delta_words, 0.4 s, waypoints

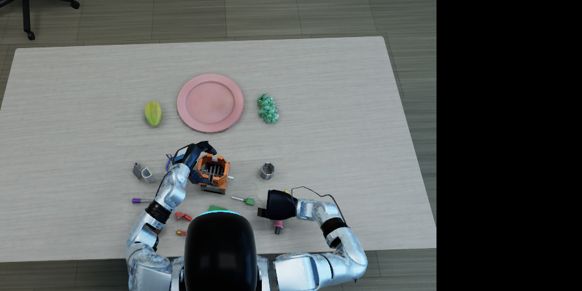R 161 1045 210, 2 99 -13, -99 1 -12, 21, tips -51 69 119, -49 95 126, -62 41 42. L -35 962 329, 68 72 -13, 18 1 98, 79, tips 12 39 134, 14 130 131, 45 43 58. Camera 1082, -1 92 38, 100 1 0

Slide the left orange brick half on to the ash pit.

R open 7t500501500 L right 15 down 1 near 4 tipaway 0 close 43t500500500i500500500
